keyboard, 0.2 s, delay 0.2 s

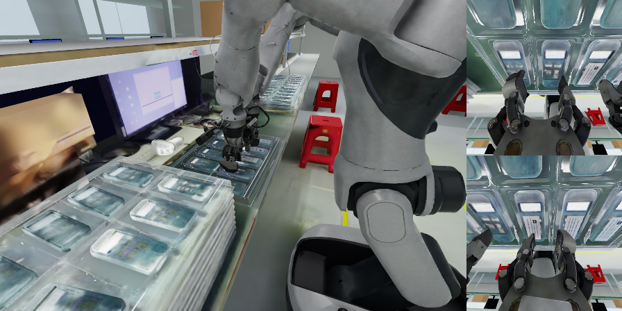R 66 403 770, 0 100 -1, 40 1 92, 40. L 2 402 639, 0 100 0, 39 0 92, 62. Camera 457, 0 50 87, 100 0 0

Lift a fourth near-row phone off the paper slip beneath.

R> d1 w4 L> d1 w4 x1
